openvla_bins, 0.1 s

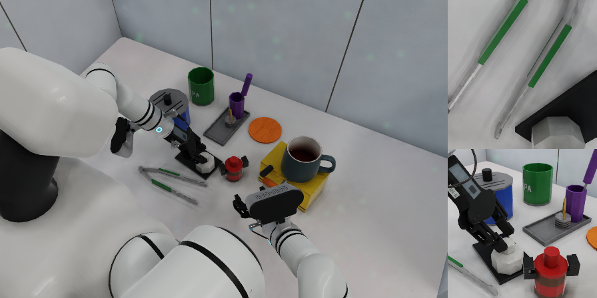R 62 107 842, -28 -30 91, 94 -27 20, 57. L -57 11 945, 57 43 70, -11 -81 58, 36. Camera 835, 0 -59 -81

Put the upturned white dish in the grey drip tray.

128 128 128 128 128 128 235 130 129 131 128 128 128 150
